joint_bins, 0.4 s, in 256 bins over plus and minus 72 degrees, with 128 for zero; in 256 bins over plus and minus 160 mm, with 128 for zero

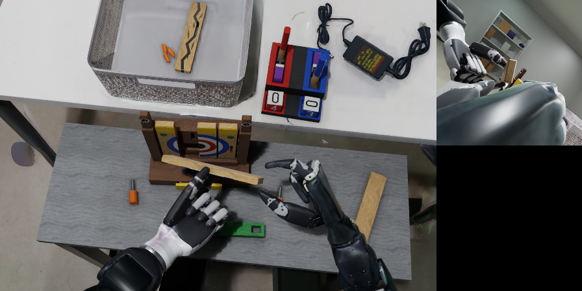R joints -11 -13 23 -4 -10 -20 -2, 382 -8 132, 2 97 22, 78 -16 61, 38, tips -29 81 168, -31 140 177, -32 98 117, -51 101 113, -69 103 108. L joints -11 22 -36 -33 -113 -13 48, 393 81 126, 78 -43 46, 34 -32 -88, 32, tips -12 95 169, -14 146 179, 0 104 118, 20 108 119, 38 109 119. Camera 150 50 875, 36 3 -93, 8 -100 0

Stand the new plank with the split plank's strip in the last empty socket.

126 128 134 128 126 130 121 93 128 128 128 128 127 128 128 128 128 128 128 128 128 128 128 128 128 128 128 128 128 128 0 128 128 128 128 128 128 128 128 128 128 128 128 128 128 128
